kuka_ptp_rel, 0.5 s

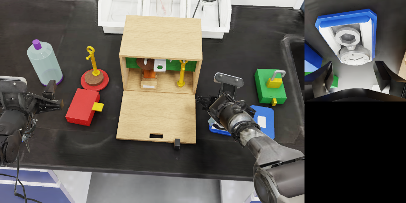R joints 19 131 -94 -38 34 65, 543 -206 38, 59 -20 -79, 31 95 0, 63. L joints 0 90 -45 1 -23 0, 460 306 217, 96 0 -29, 1 100 1, 63. Camera 17 -17 816, 56 4 -82, 7 -100 0

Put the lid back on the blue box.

R: PTP_REL {A1 -8.87, A2 -7.69, A3 10.18, A4 14.29, A5 -5.02, A6 -24.12}
R: GRIP(79.3)
L: GRIP(62.6)
